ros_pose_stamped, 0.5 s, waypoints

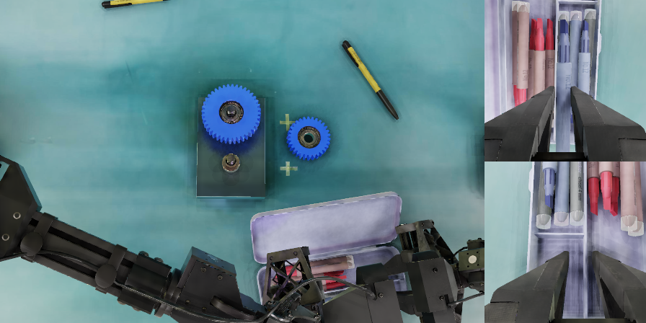R -173 -204 16, -13 67 -73, 98 19 -1, 16. L -196 -102 82, 9 -36 -93, -98 -19 -2, 10. Camera -160 5 804, 21 -2 -98, 0 -100 2
right_pose: {position: {x: -0.1734, y: -0.2036, z: 0.0163}, orientation: {x: -0.595, y: -0.716, z: -0.231, w: 0.283}}
right_gripper: {position: 0.0162}
left_pose: {position: {x: -0.1962, y: -0.1023, z: 0.0822}, orientation: {x: 0.755, y: -0.628, z: 0.153, w: 0.113}}
left_gripper: {position: 0.0099}

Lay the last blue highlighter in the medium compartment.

right_pose: {position: {x: -0.1702, y: -0.2045, z: 0.0132}, orientation: {x: -0.600, y: -0.715, z: -0.229, w: 0.278}}
right_gripper: {position: 0.0159}
left_pose: {position: {x: -0.2002, y: -0.1076, z: 0.0546}, orientation: {x: 0.747, y: -0.633, z: 0.157, w: 0.128}}
left_gripper: {position: 0.0000}
